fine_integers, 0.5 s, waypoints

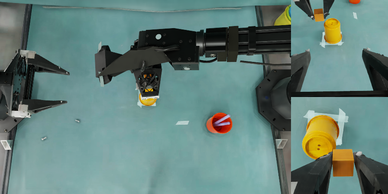R 47 -6 103, 0 -1 -100, 100 9 0, 24. L 0 207 190, -2 -94 -35, -100 2 -1, 66. Camera -132 6 668, 21 -1 -98, -1 -100 1
4687,-576,10321,21157,23075,-135,2373,-44,20672,18983,14446,-14844,10159,6587

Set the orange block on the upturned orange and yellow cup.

2244,-449,10954,21227,23136,91,1200,-40,20678,18958,14441,-14861,10175,6660
